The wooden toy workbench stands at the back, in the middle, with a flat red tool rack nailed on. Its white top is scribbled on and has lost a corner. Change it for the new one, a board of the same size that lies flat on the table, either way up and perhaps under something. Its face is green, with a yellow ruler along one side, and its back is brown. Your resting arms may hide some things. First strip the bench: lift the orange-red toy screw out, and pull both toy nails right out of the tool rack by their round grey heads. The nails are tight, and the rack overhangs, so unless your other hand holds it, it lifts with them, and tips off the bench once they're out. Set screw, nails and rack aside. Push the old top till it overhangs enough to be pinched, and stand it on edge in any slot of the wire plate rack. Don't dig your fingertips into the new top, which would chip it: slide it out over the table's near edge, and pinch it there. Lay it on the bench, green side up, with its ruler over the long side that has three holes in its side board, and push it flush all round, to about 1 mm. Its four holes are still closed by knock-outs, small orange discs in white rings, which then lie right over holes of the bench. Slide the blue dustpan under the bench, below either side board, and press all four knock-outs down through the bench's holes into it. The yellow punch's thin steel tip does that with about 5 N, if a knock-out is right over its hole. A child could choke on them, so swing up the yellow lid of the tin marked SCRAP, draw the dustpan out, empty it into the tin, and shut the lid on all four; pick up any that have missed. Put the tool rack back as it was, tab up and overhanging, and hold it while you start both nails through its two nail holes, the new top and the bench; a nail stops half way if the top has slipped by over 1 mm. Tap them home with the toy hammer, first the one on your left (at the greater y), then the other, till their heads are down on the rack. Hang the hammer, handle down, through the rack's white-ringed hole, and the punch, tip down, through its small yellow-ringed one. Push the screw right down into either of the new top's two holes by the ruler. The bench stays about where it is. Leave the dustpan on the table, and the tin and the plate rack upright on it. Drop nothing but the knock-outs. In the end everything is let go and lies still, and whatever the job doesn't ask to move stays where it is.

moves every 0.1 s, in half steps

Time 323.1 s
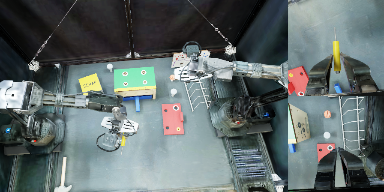C565 R541698362499595531600499506000 L469721300501594465404511524016

L515540425467492513490
L513532437471494510490
L515532435469494512490
L520536428464492513490
L514526443473494510490
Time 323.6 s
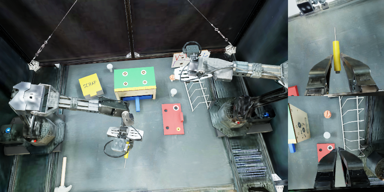C565 R541698362499595531600499506000 L472729288496584446401506516016

L517526447471492512490
L522528442466492513490
L516522453473494510490
L512524470481496507490
L511530478484498504490
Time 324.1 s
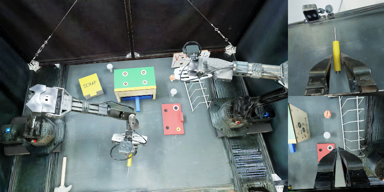C565 R541698362499595531600499506000 L474736280493573432401501511016

L510528484488498504490
L509524491492498503490
L507520493
L505520495
L503516495
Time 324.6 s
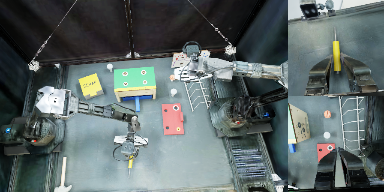C565 R541698362499595531600499506000 L475742280492571430401499510016

L503514495
L503512495
L501512494
L501512494
L501510494
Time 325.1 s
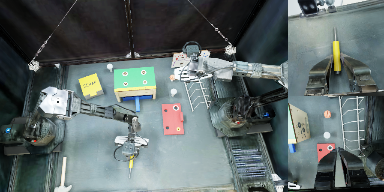C565 R541698362499595531600499506000 L476745280493571430401500510016

L499504494
L499502494
L499500494
L499500494
L499500494
L499502494
L499502494
L499502496
